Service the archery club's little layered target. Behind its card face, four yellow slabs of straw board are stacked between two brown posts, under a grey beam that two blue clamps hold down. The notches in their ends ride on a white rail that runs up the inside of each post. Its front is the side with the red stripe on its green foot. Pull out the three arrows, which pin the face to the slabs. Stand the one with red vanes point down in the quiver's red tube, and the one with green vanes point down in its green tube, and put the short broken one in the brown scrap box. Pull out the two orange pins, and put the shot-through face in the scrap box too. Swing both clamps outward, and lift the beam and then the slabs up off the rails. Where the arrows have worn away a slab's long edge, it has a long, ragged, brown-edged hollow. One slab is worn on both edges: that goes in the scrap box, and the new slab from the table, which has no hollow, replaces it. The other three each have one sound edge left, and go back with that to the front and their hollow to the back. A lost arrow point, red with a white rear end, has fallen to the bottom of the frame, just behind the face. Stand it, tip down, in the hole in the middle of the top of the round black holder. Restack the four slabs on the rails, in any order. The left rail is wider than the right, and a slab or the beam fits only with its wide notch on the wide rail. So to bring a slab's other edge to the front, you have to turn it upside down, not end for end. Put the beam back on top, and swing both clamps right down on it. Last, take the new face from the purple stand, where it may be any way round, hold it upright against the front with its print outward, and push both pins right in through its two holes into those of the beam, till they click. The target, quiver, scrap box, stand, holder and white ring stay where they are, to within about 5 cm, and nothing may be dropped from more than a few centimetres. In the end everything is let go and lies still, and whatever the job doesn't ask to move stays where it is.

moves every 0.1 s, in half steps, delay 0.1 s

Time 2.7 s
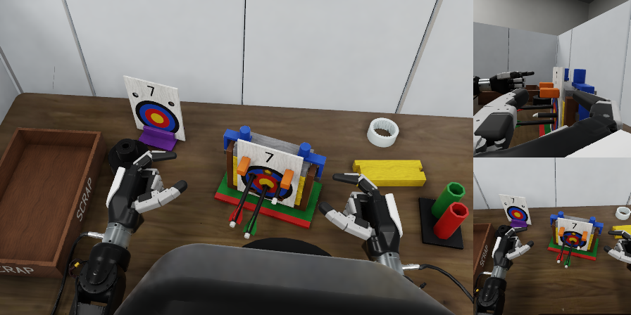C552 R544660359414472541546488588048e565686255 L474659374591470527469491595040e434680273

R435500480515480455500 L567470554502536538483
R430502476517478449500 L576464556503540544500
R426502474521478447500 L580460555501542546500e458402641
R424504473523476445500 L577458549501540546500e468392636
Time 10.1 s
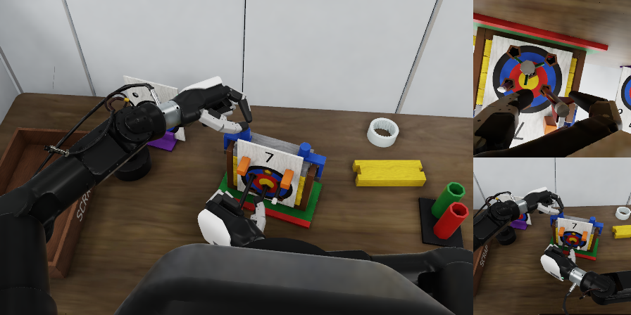C552 R505677365527533590405523520042e582650316 L506651394587537467537495593005e424629328

hold
hold
R500500500500500500460
R500500500500500500460
R500500500500500500487
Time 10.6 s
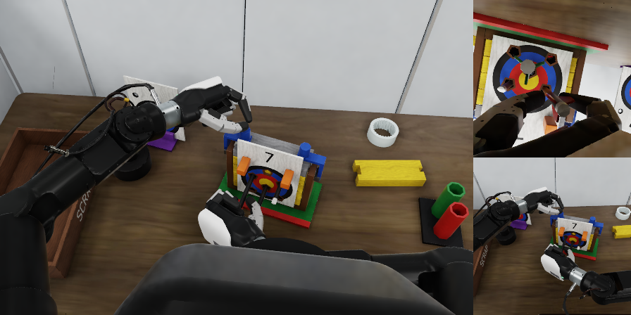C552 R505677366527533590405523520012e582650316 L506651394587537467537495593005e424629328

hold
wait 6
R491502479
R483502455
R478504441
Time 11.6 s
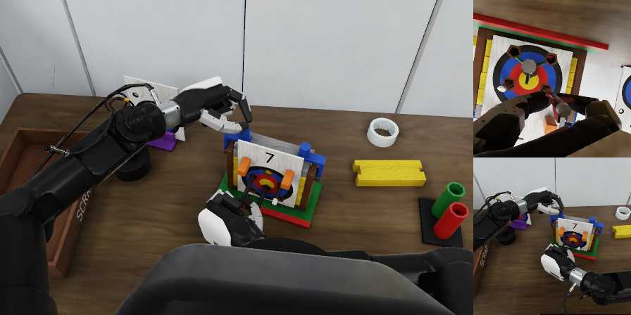C552 R505677364527533590405522521007e581650315 L506651394587537467537495593005e424629328

R472508434
R480506437496500500497
R486504439494502504497
R511496447485510513497
